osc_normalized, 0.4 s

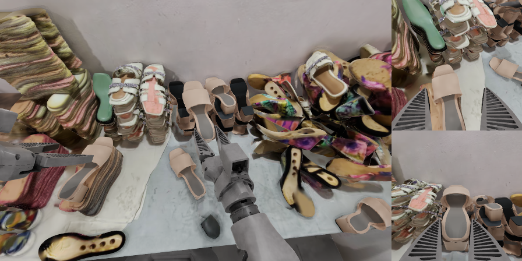R 609 -167 248, 94 21 -27, 21 -98 -5, 60. L 542 228 251, 47 -17 -86, -34 -94 0, 110. Camera 349 -117 644, 56 -3 -83, -3 -100 2

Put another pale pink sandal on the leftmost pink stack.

[0.592, 0.343, -0.066, -0.018, 0.237, -0.082, 0.69, 0.000, 0.000, 0.000, 0.000, 0.000, 0.000, -0.86]
